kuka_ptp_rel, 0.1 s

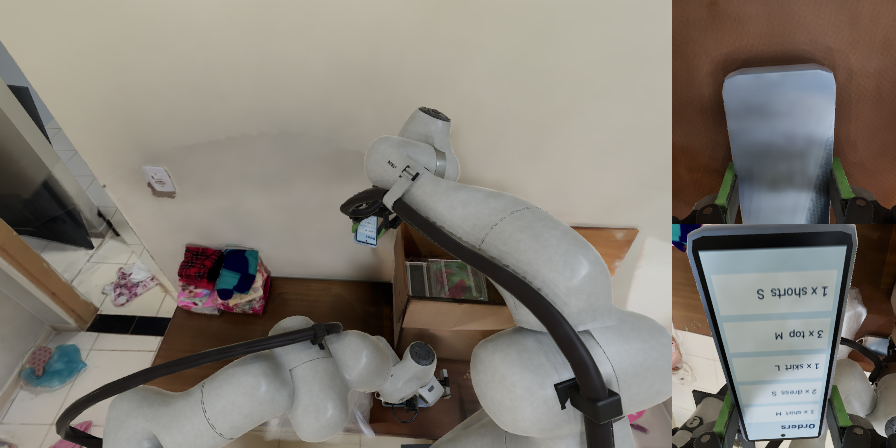R joints 28 -11 -17 -117 19 107 8, 482 -132 591, -5 36 -93, -1 -93 -36, 63. L joints -69 64 2 -94 -5 158 32, 253 -269 13, -1 0 -100, -100 4 1, 63. Camera -121 -64 1273, 68 1 -73, -2 -100 -3

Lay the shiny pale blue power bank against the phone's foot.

R: GRIP(24.0)
L: PTP_REL {A1 -0.01, A2 -0.22, A3 -0.01, A4 -0.17, A5 0.01, A6 -0.06, A7 -0.01}
L: GRIP(23.3)
